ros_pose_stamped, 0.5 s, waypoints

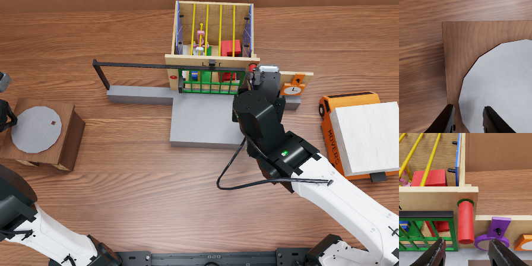R 376 -97 219, 90 -6 -44, -7 -100 1, 37. L 333 477 155, 19 -15 -97, -19 -98 11, 21. Camera 32 31 893, 33 0 -94, -2 -100 0
right_pose: {position: {x: 0.3760, y: -0.0973, z: 0.2186}, orientation: {x: 0.847, y: -0.027, z: 0.530, w: 0.021}}
right_gripper: {position: 0.0368}
left_pose: {position: {x: 0.3331, y: 0.4769, z: 0.1554}, orientation: {x: 0.989, y: -0.088, z: 0.102, w: 0.064}}
left_gripper: {position: 0.0214}

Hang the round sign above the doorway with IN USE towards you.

right_gripper: {position: 0.0379}
left_pose: {position: {x: 0.3271, y: 0.4775, z: 0.1462}, orientation: {x: 0.988, y: -0.090, z: 0.101, w: 0.071}}
left_gripper: {position: 0.0206}
